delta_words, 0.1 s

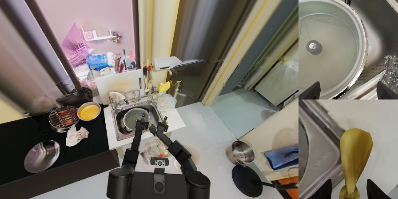R 177 1187 613, 23 83 51, 91 0 -41, 40. L -24 1127 613, 14 77 62, 98 0 -22, 64. Camera 1231, 2 78 63, 100 -3 0

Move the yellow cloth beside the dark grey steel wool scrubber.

R left 2 up 5 near 2 tipaway 2 ccw 1 close 4 L right 2 up 1 away 5 tipnear 1 open 1
